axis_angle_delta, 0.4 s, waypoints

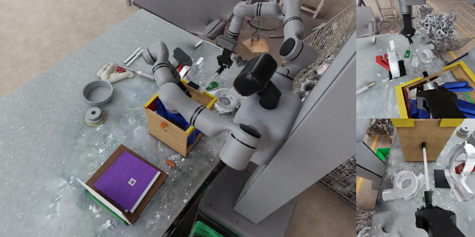R 310 -344 141, 1 26 -97, 100 -4 0, 6. L 350 -40 209, -23 -37 -90, -92 39 7, 42. Camera -27 595 1090, 31 -46 -83, -83 -56 0

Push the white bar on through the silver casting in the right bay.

right position: 0.0 0.0 0.0; rotation: 0.97 -0.25 0.05 0.1
left position: 1.4 2.0 4.1; rotation: -0.05 -0.08 1.00 3.3; gripper: 4.4
